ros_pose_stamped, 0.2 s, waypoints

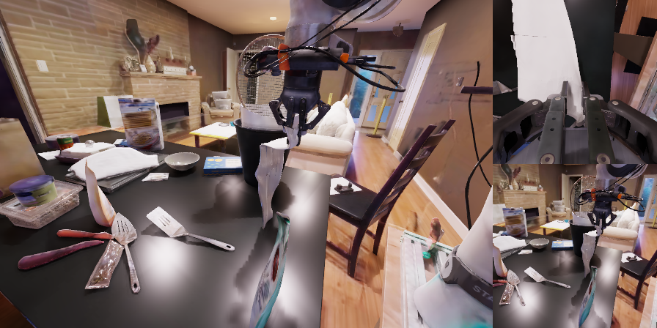R 382 5 307, -1 -2 -100, -99 -17 1, 18. Camera 213 420 431, 54 -74 -41, -79 -61 4
pose: {position: {x: 0.3818, y: 0.0046, z: 0.3068}, orientation: {x: 0.765, y: -0.643, z: 0.004, w: 0.011}}
gripper: {position: 0.0184}

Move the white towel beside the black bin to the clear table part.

pose: {position: {x: 0.4201, y: 0.0202, z: 0.2739}, orientation: {x: 0.760, y: -0.650, z: 0.001, w: -0.003}}
gripper: {position: 0.0000}
